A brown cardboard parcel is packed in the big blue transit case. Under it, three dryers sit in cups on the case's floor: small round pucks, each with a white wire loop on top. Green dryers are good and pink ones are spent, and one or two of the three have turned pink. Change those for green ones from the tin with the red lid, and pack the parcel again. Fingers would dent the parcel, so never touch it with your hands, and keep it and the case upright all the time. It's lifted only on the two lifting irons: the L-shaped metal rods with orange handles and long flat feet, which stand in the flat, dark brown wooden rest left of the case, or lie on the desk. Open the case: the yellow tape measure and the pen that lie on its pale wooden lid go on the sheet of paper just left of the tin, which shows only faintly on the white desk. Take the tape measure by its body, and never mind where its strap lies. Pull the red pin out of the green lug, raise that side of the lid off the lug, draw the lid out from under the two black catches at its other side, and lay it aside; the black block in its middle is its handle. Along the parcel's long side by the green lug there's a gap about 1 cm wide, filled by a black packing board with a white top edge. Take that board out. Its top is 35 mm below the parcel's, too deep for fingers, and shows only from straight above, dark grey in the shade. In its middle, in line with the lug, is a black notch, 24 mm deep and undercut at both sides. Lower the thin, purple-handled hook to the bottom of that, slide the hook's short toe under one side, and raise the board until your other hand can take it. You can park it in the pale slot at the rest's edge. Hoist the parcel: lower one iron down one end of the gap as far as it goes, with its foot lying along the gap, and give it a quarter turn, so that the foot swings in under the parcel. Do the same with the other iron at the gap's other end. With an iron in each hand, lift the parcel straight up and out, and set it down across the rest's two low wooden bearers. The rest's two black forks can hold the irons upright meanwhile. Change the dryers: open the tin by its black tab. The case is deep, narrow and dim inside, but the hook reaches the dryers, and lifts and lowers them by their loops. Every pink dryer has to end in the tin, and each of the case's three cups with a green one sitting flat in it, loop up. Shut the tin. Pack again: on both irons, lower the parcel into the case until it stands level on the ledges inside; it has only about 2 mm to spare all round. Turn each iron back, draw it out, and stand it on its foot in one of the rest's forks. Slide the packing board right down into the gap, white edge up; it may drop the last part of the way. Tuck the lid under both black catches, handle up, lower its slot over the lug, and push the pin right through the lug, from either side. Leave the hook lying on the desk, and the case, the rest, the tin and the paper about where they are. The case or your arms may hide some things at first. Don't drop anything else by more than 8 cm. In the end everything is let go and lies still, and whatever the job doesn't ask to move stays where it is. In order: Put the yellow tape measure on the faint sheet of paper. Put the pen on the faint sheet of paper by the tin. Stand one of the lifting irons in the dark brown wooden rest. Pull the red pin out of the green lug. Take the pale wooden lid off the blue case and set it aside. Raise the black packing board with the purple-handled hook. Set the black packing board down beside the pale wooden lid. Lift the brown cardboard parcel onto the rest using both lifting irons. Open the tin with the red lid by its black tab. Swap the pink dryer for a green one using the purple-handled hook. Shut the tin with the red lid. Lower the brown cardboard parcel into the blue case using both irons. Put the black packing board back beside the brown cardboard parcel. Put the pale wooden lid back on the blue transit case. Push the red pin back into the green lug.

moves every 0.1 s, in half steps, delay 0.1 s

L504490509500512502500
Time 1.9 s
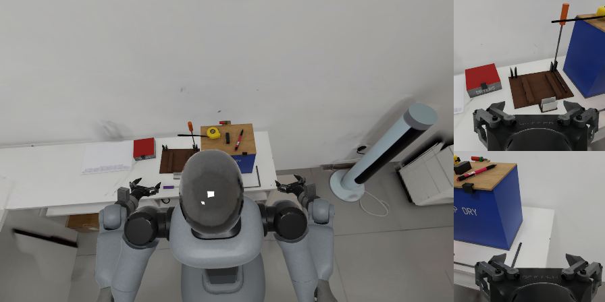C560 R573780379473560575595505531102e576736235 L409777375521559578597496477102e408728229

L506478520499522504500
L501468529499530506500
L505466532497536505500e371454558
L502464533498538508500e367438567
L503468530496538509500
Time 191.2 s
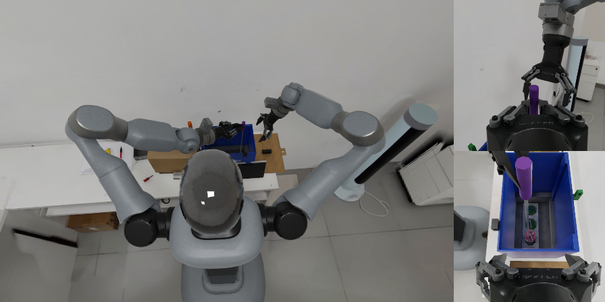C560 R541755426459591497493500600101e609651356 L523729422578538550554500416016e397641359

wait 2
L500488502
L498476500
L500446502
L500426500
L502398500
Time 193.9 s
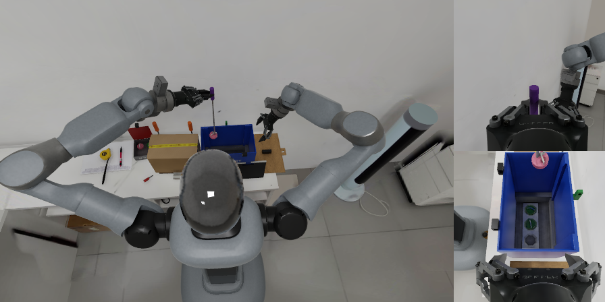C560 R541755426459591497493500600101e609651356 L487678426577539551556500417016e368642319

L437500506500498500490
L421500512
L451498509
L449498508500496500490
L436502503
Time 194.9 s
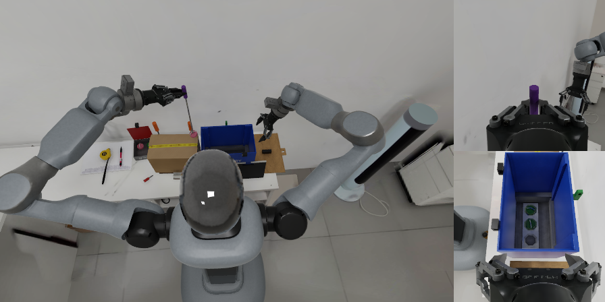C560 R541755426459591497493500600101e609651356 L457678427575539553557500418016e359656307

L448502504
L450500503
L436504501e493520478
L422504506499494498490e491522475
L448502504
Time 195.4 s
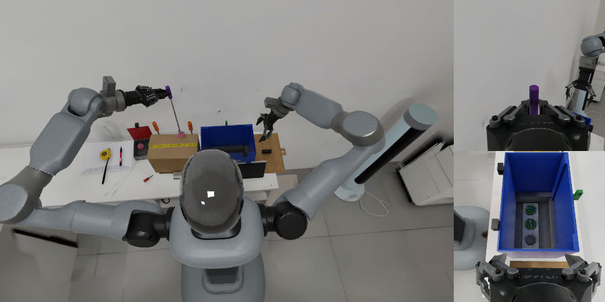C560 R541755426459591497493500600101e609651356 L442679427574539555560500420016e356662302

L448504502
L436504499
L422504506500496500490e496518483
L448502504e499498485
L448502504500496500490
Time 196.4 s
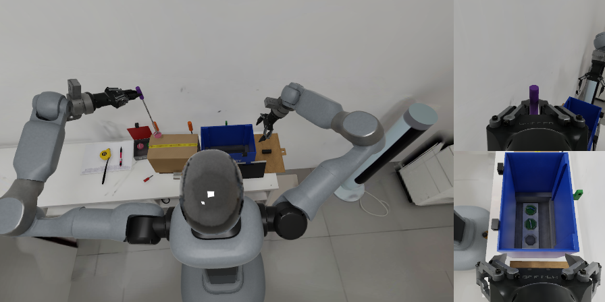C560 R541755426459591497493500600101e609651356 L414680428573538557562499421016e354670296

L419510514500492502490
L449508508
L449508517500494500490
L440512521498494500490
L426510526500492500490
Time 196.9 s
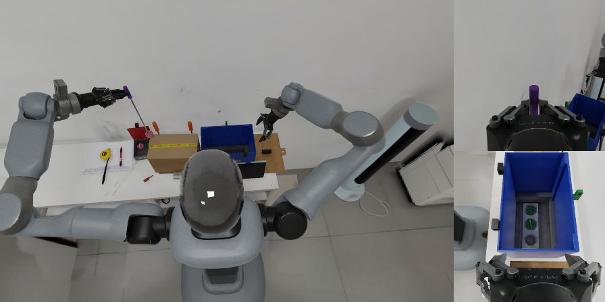C560 R541755426459591497493500600101e609651356 L399683431570539560565499424016e355666297

L448504519500492500490
L452508520500492500490
L447512524500492500490
L445520524500490502490
L454522520500488502490
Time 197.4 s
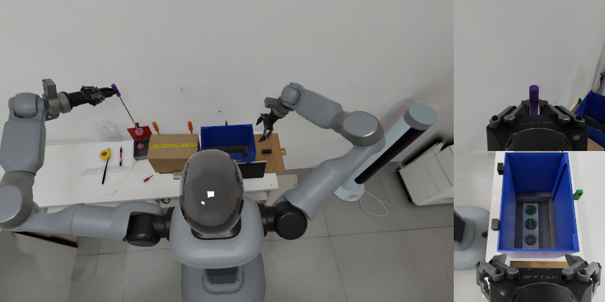C560 R541755426459591497493500600101e609651356 L385685437566539565571499429016e355665299

L465526516500486500490
L471536512500484500490
L482548506500482500490
L491554504500480500490
L504566501499478498490e502504457
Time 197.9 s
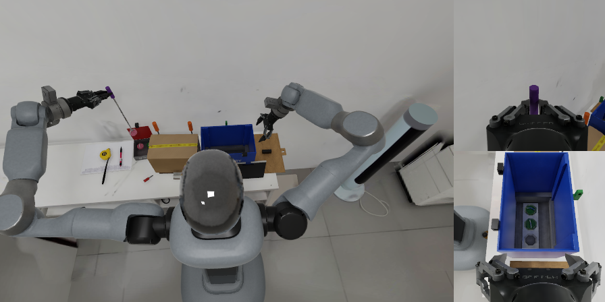C560 R541755426459591497493500600101e609651356 L377695440553539575582500442016e354670295

L509572498498476500490
L508574494498478501490
L510574494498478501490
L508576494498476500490
L512570493498478500490
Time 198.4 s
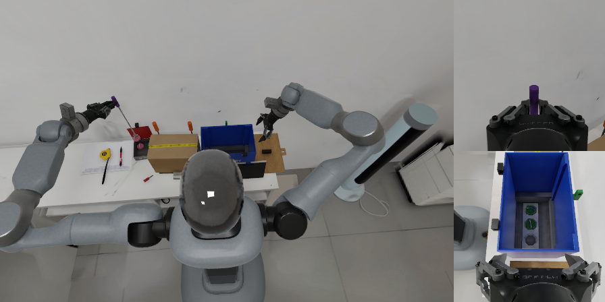C560 R541755426459591497493500600101e609651356 L376712441534538586593500463016e356666287

L512572493498482500490
L510572494498486500490
L507576496498486500490e499496514
L509572498498490500490e498502518
L509570496498494500490
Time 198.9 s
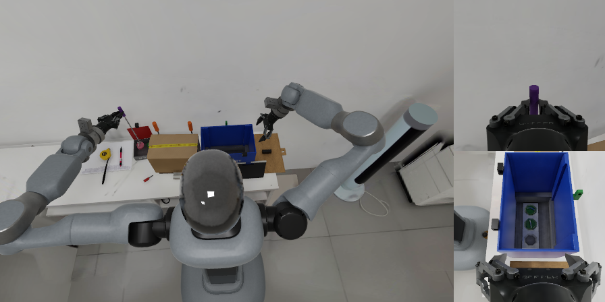C560 R541755426459591497493500600101e609651356 L377729440521539590597500477016e356665288

L503558497
L503556495
L500530498
L498528500
L496528501
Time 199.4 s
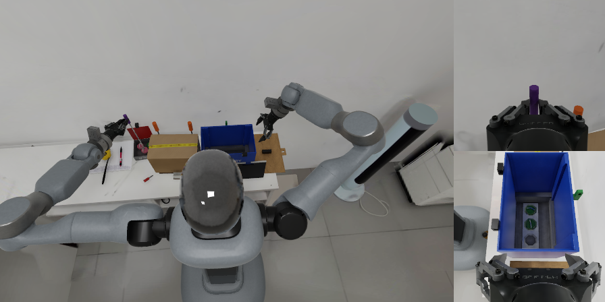C560 R541755426459591497493500600101e609651356 L378739440520538590598500478016e355668291

L499530498
L498522500
L498520500
L498516500
L498514500
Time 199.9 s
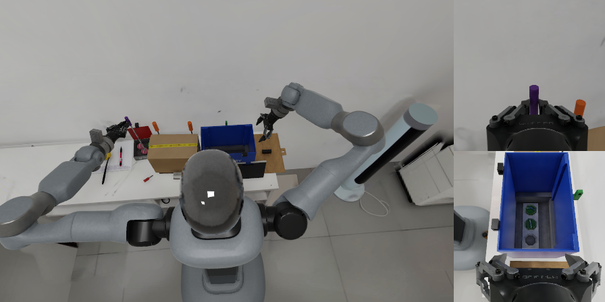C560 R541755426459591497493500600101e609651356 L378744440520539590598500478016e354671292

L498514500
L498516500
L498514500
L498512500
L499514498
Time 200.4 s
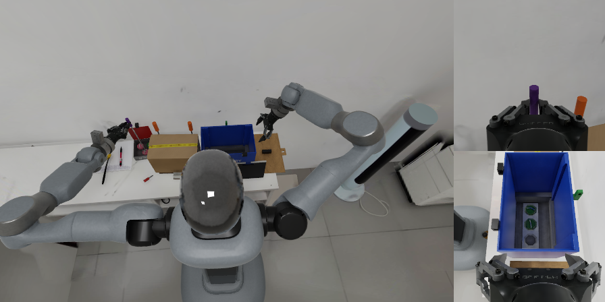C560 R541755426459591497493500600101e609651356 L378747440520538590598500478016e354672293

L499510498
L500508498
hold
hold
hold
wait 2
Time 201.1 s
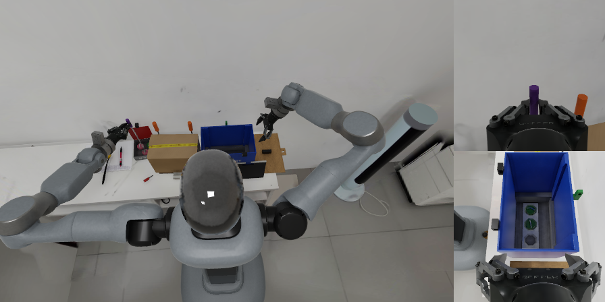C560 R541755426459591497493500600101e609651356 L378748440520539590598500478016e354673293

hold
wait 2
L504500499
L509500498
L515500497
L517500496
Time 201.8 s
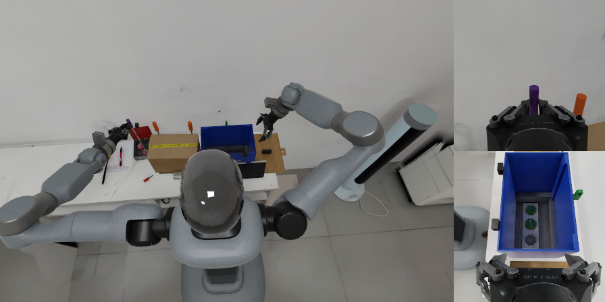C560 R541755426459591497493500600101e609651356 L379748440520539590598500479016e354673293

L517498496
L517498496
L511482496
L504464499
L500458502
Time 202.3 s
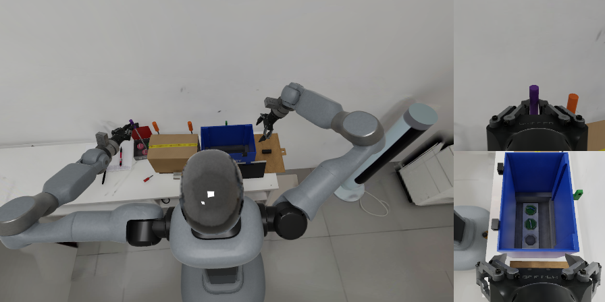C560 R541755426459591497493500600101e609651356 L382746439520539590598499479016e354672292

L501464502
L503478505500506500490
L504484509500510500490
L502492519500522500490
L504494526502532500490
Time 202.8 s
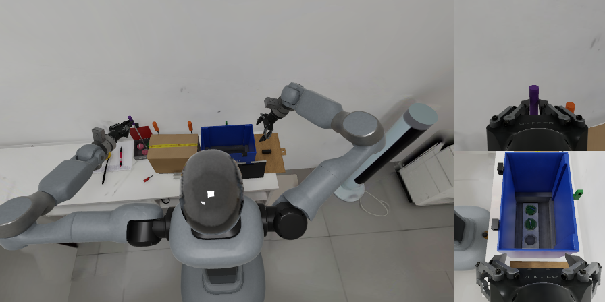C560 R541755426459591497493500600101e609651356 L386741440530540587595499468016e354674293

L490494533502532500490
L490496533500532500490
L490492533502532499490
L490488535502530499490
L490490535502530499490
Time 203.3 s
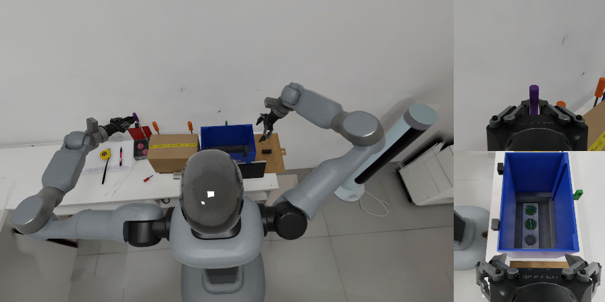C560 R541755426459591497493500600101e609651356 L388743446557540572579499438016e354695303

L492486535502530499490e532604592
L485498527502518499490e527566568
L483504519503506497490
L488518505
L498522501
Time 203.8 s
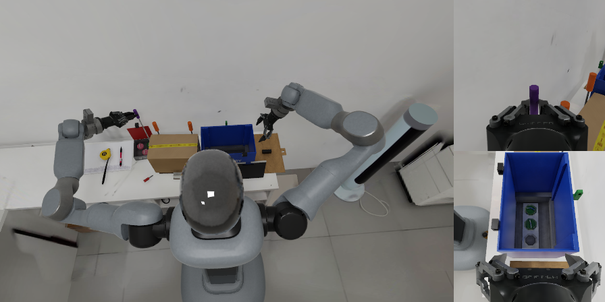C560 R541755426459591497493500600101e609651356 L387744451568539563568500427016e358712316

L498522500
L498524500
L491514502
L483506502
L479498501
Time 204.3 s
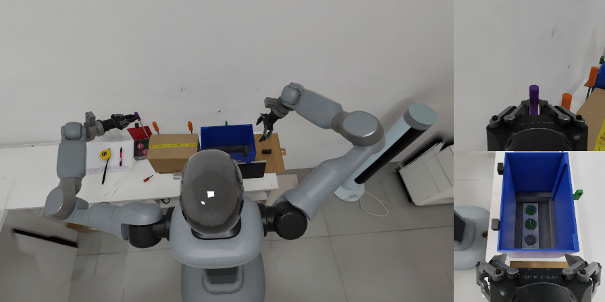C560 R541755426459591497493500600101e609651356 L386748451568539562568500426016e359713317

L479498501
L487488501
L496480501
L498472500
L498466500
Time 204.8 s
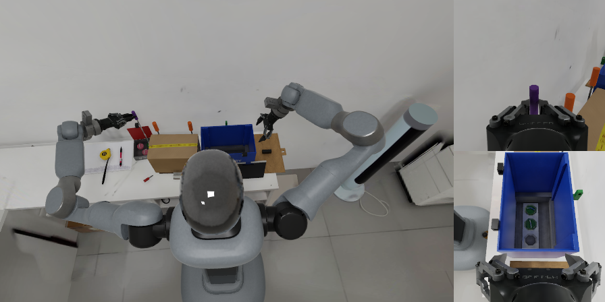C560 R541755426459591497493500600101e609651356 L384746451568539562568500427016e359712318

L498446500
L498428500
L498408500
L498400500
L500394500
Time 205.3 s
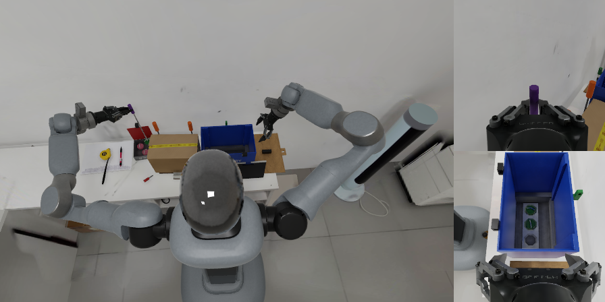C560 R541755426459591497493500600101e609651356 L384729451568539562568499427016e358708319

L498392501
L498404500
L498416500
L498444500
L500462500
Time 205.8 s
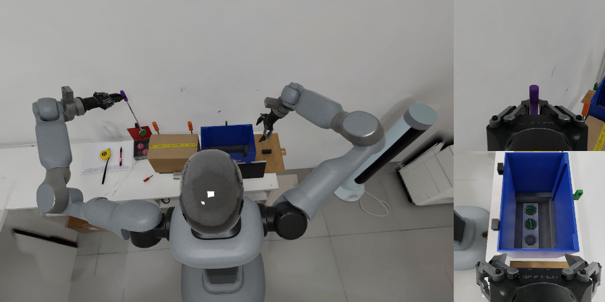C560 R541755426459591497493500600101e609651356 L383707451567539563568500427016e358704322

L500486500
L500494500
hold
hold
hold
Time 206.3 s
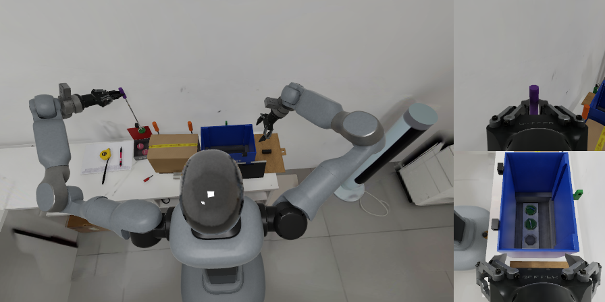C560 R541755426459591497493500600101e609651356 L383706451568539563568500427016e357703322

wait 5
L501494488
L499490477
L494482455
L496476437
L498480448
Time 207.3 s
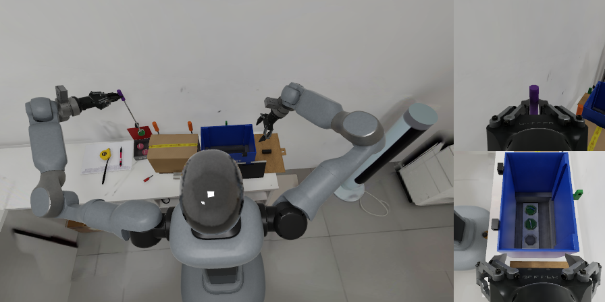C560 R541755426459591497493500600101e609651356 L383703443568538563568499427016e355699314

L504482449
L506478440
L500472432
L503482453
L509488455
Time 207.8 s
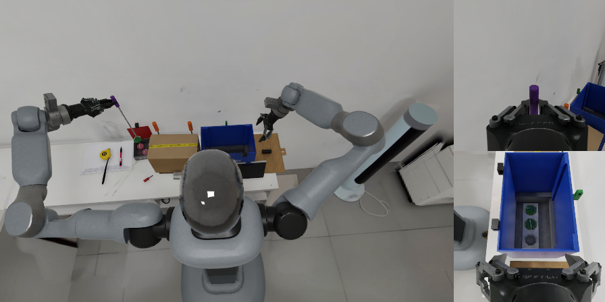C560 R541755426459591497493500600101e609651356 L383696429568538563568500427016e353685296

L513480444
L511470435
L510484457
L517480461
L524470452
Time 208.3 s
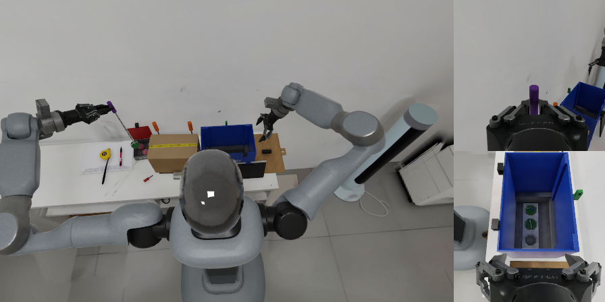C560 R541755426459591497493500600101e609651356 L386691417568539562568499427016e356671283

L525464456
L526472467500502500490
L529474474
L530470476500504500490
L541464481
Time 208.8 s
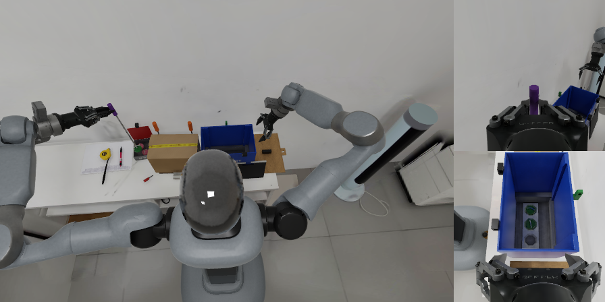C560 R541755426459591497493500600101e609651356 L392682408569539561567499426016e359664275

L551454483500504500490
L574442491501506502490e511470496
L593436497501506502490e512462503
L590454501
L577472504500504502490
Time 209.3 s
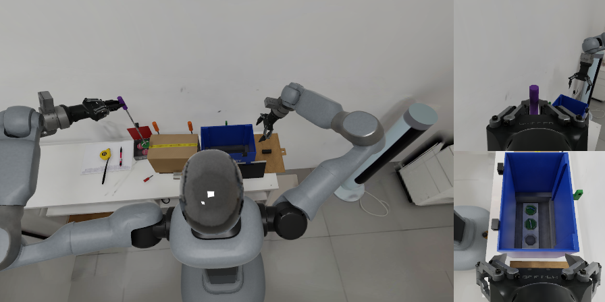C560 R541755426459591497493500600101e609651356 L410669406571539559564499424016e361659274

L572476507e512460511
L552482506500504500490e519448505
L550494506
L561496510
L576492508e519456508
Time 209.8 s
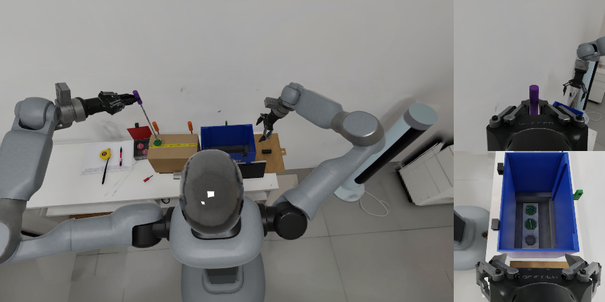C560 R541755426459591497493500600101e609651356 L425664409572539558563499423016e363651277

L555496503e524448504
L552504504
L564508509
L577508506
L555508503e520460509
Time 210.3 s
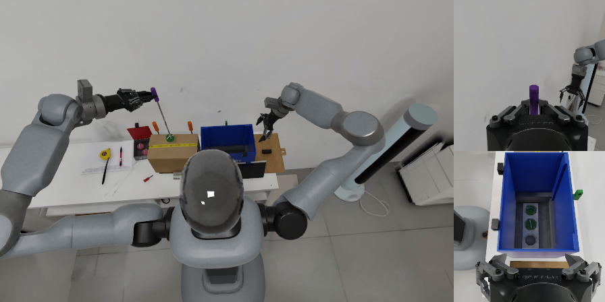C560 R541755426459591497493500600101e609651356 L441664411572538558563499422016e366644279

L552508504e525456508
L562512508
L575516505
L555512503
L554512505
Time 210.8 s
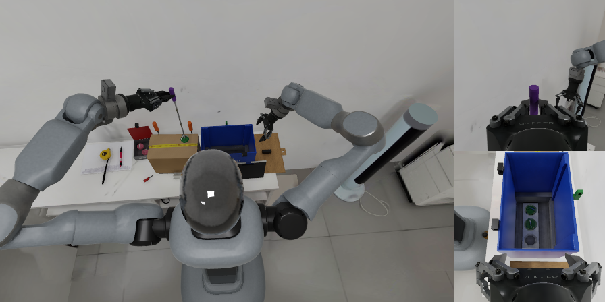C560 R541755426459591497493500600101e609651356 L456666412572539557563499422016e370636284

L564512509
L575516505
L553512502
L555512503
L566510509
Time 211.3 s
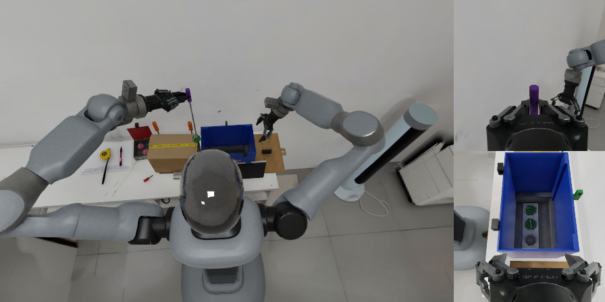C560 R541755426459591497493500600101e609651356 L470668415572538558563499423016e374630291

L575516505
L552512504
L552510504500504502490
L564508509
L573510511
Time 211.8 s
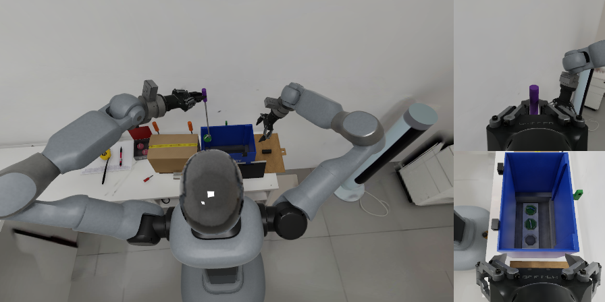C560 R541755426459591497493500600101e609651356 L486671417572539557562499422016e381623299

L552510506
L552512504502504500490
L564510509
L574514509
L552508506
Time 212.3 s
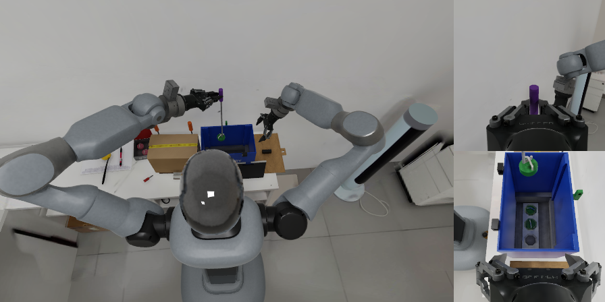C560 R541755426459591497493500600101e609651356 L501673419573538556561499421016e390616310

L550510506500504500490
L561512510
L571516511500504502490
L552510506
L543512508e522500538
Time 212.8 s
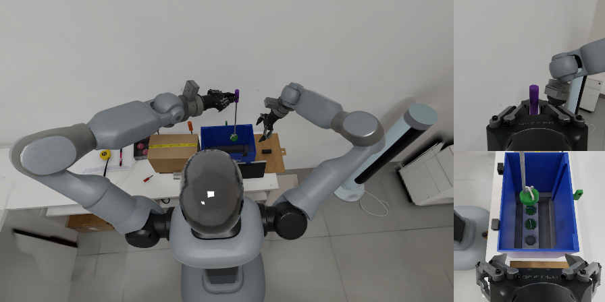C560 R541755426459591497493500600101e609651356 L515677421575539554559499419016e400612320

L549522510500502498490e526502545
L540528503
L522526503500504500490
L510538502
L506556499
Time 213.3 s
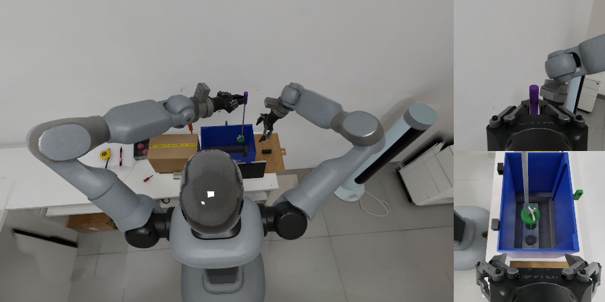C560 R541755426459591497493500600101e609651356 L523683422576538552557499418016e405613328

L500568498
L499568496
L499566498
L500568498
L501568496
